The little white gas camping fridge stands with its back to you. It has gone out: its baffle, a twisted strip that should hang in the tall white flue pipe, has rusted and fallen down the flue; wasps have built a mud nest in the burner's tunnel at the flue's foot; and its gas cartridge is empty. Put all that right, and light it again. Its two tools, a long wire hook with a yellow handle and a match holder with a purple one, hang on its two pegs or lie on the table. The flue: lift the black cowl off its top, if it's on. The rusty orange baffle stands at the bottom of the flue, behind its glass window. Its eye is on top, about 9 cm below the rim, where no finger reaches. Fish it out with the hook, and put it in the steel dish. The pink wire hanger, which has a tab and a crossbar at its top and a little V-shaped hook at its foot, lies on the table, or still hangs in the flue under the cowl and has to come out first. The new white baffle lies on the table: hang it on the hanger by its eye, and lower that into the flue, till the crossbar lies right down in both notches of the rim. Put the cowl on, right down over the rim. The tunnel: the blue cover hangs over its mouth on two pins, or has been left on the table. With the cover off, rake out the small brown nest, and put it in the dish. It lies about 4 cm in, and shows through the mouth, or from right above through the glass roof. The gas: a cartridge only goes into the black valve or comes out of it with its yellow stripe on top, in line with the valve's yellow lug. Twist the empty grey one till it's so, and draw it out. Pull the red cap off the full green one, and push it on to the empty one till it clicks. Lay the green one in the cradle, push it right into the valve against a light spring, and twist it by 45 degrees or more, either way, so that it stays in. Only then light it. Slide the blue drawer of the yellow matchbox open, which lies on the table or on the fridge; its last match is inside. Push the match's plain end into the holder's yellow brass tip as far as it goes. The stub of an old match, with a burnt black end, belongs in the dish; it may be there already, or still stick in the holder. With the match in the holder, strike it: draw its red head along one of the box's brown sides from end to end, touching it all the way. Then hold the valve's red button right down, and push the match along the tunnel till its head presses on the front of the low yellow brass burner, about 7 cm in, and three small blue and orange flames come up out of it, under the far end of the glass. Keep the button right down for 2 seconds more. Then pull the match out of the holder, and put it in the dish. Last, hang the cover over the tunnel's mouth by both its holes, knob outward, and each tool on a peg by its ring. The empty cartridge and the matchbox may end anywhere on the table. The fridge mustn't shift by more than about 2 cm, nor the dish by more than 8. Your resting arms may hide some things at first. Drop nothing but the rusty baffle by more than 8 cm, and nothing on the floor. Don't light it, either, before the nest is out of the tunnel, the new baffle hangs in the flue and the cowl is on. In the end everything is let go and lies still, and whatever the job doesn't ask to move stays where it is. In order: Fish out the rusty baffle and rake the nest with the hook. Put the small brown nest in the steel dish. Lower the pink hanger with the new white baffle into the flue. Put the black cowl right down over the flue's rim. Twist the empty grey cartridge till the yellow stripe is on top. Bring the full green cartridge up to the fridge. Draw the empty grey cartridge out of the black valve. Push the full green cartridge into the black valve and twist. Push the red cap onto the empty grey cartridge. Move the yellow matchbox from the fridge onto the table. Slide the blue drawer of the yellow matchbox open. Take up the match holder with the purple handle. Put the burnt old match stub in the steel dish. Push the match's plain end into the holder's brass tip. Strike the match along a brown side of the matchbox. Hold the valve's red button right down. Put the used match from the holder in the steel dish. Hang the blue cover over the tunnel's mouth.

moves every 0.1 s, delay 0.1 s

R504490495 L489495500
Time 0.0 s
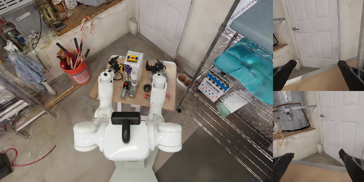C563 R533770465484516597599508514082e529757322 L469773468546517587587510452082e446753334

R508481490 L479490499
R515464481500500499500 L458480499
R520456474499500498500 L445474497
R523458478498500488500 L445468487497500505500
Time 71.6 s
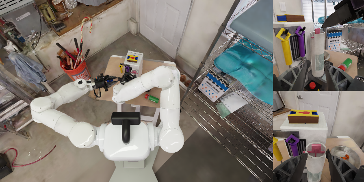C563 R493739407527547584596495472033e534656350 L463753404593518532533500405031e374698325

R521532474495494501520
R530548476493494502530
R529552478492494503521
R530554485491495503518
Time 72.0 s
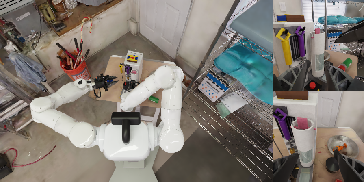C563 R501752398519553583598496480067e538656350 L463753404593518532533500405031e374698325

R529554493490495503508
R530555503490496503500
R531555510491496503500e551541508
R529548514493497503500e550539504
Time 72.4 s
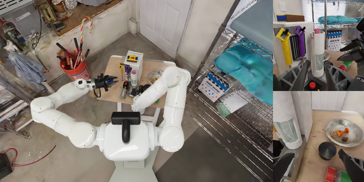C563 R511772397509563577599498490080e549666354 L463753404593518532533500405031e374698325

R529544511492499503500
R520530508495499502500
R514518507497500501500
R506509503
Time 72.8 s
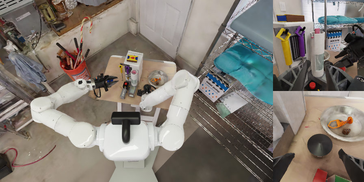C563 R520787401504569572600501494080e562677355 L463753404593518532533500405031e374698325

R503503501e507505499
Re505504499
hold
hold
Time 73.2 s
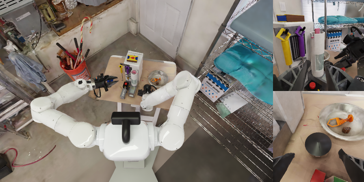C563 R521788402504570572600501493080e564679354 L463753404593518532533500405031e374698325

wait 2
R501506507502500500500
R502513514503501499500
R502521518
R501524520502500499500
